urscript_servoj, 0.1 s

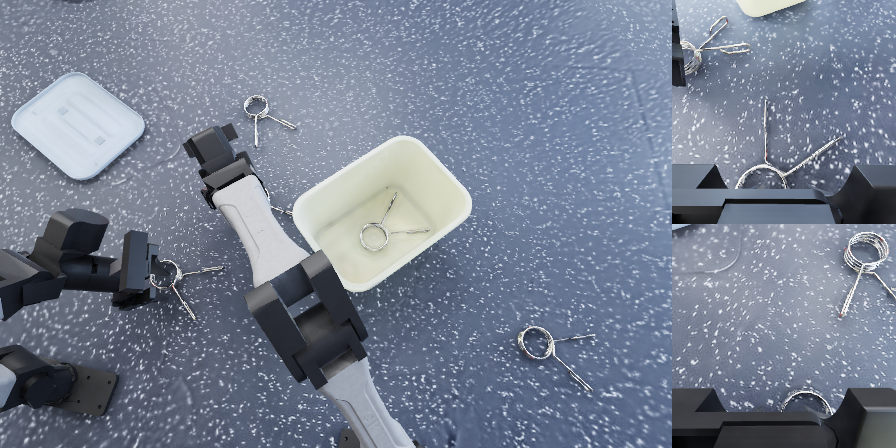R joints 44 138 115 -34 2 3, 406 79 18, 41 35 -85, 65 -76 0, 45. L joints -16 71 28 -22 31 48, 202 183 19, 20 -60 -77, -95 -32 0, 46. Camera 129 -183 717, 36 8 -93, 20 -98 -1
servoj([0.7631, 2.4130, 2.0000, -0.5928, 0.0291, 0.0517]) # right
rq_move(99) # right
servoj([-0.2876, 1.2348, 0.4925, -0.3889, 0.5452, 0.8340]) # left
rq_move(98) # left

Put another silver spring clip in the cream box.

servoj([0.7670, 2.4057, 1.9944, -0.5933, 0.0293, 0.0487]) # right
rq_move(255) # right
rq_move(100) # left
